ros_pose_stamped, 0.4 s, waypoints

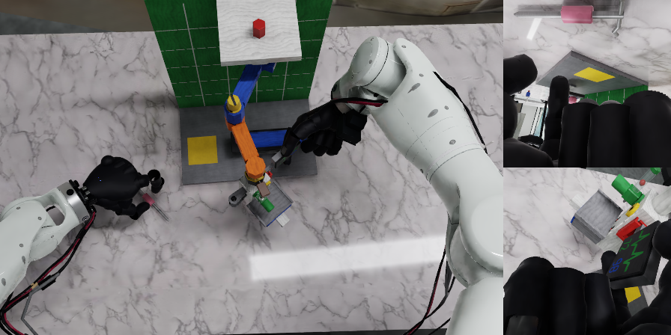R 465 -98 205, -60 80 -10, -7 7 99, 40, tips -23 -127 201, -10 -176 195, -30 -137 94, -13 -136 82, 2 -128 80. L 425 177 69, -29 -56 -77, 90 -45 -1, 22, tips -30 152 184, -20 171 180, -29 139 86, -18 136 76, 1 130 70. Camera 165 -24 1124, 29 0 -96, -2 -100 0
right_pose: {position: {x: 0.4651, y: -0.0981, z: 0.2051}, orientation: {x: 0.238, y: -0.703, z: -0.637, w: 0.209}}
right_gripper: {position: 0.0404}
right_thumb: {thumb_x: -0.0227, thumb_y: -0.1269, thumb_z: 0.2014}
right_index: {index_x: -0.0095, index_y: -0.1759, index_z: 0.1950}
right_middle: {middle_x: -0.0297, middle_y: -0.1375, middle_z: 0.0945}
right_ring: {ring_x: -0.0133, ring_y: -0.1362, ring_z: 0.0825}
right_little: {little_x: 0.0019, little_y: -0.1283, little_z: 0.0802}
left_pose: {position: {x: 0.4246, y: 0.1774, z: 0.0693}, orientation: {x: 0.800, y: 0.497, z: -0.289, w: 0.173}}
left_gripper: {position: 0.0220}
left_thumb: {thumb_x: -0.0304, thumb_y: 0.1519, thumb_z: 0.1838}
left_index: {index_x: -0.0205, index_y: 0.1708, index_z: 0.1796}
left_middle: {middle_x: -0.0289, middle_y: 0.1388, middle_z: 0.0855}
left_ring: {ring_x: -0.0179, ring_y: 0.1357, ring_z: 0.0756}
left_little: {little_x: 0.0010, little_y: 0.1302, little_z: 0.0696}

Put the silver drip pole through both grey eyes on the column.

right_pose: {position: {x: 0.4614, y: -0.1260, z: 0.2057}, orientation: {x: 0.241, y: -0.704, z: -0.636, w: 0.206}}
right_gripper: {position: 0.0585}
right_thumb: {thumb_x: -0.0316, thumb_y: -0.1203, thumb_z: 0.2028}
right_index: {index_x: -0.0184, index_y: -0.1883, index_z: 0.2000}
right_little: {little_x: 0.0019, little_y: -0.1284, little_z: 0.0801}
left_pose: {position: {x: 0.4375, y: 0.1941, z: 0.0616}, orientation: {x: 0.873, y: 0.414, z: -0.228, w: 0.121}}
left_gripper: {position: 0.0260}
left_thumb: {thumb_x: -0.0299, thumb_y: 0.1525, thumb_z: 0.1835}
left_index: {index_x: -0.0201, index_y: 0.1701, index_z: 0.1792}
